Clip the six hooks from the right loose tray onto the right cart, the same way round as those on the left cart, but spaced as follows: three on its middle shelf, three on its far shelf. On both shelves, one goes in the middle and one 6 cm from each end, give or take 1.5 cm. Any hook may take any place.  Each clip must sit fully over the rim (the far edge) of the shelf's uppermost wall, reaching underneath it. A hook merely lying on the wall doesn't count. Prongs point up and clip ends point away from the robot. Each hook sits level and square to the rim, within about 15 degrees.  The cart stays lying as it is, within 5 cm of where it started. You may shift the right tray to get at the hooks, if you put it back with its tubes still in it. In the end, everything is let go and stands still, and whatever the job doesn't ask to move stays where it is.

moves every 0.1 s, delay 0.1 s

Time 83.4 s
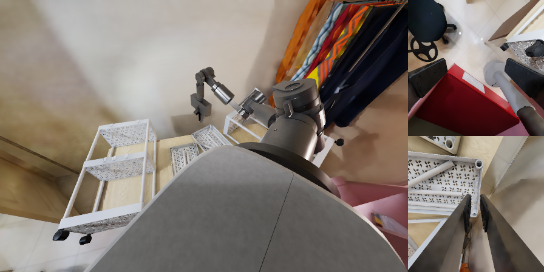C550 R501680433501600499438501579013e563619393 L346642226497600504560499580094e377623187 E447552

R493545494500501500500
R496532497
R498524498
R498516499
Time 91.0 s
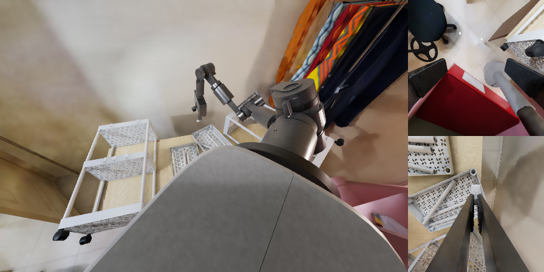C550 R501660429497600501487499599004e561619394 L346642226497600504560499580094e377623187 E447552

R519457508501523502500
R526461510501523502500
R534471513500523501500
R540478515500523501500
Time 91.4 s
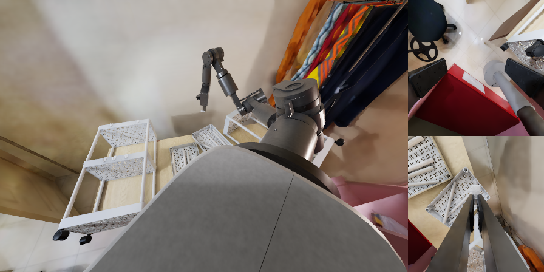C550 R512643434495600503521498598004e564614397 L346642226497600504560499580094e377623187 E447552

R544487516501523502500
R545494516501523502500e539496501
R547499516500523501500e541495499
R548500517500524501500
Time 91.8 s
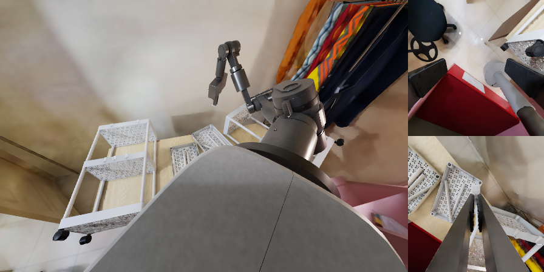C550 R531640440494600506554498584004e577612397 L346642226497600504560499580094e377623187 E447552

R546507515501521501500
R545514512501517501500
R534521506500509501500
R523526501
